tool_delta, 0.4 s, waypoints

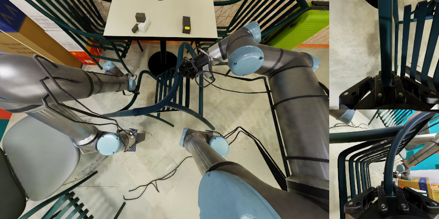R 76 462 310, -73 69 -4, -68 -71 18, 30. L -265 807 349, 37 89 -26, 90 -42 -15, 34. Camera 1250, -1 97 23, 100 1 0

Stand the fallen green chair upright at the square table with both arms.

R499502493493499499470 L499499477506500500466
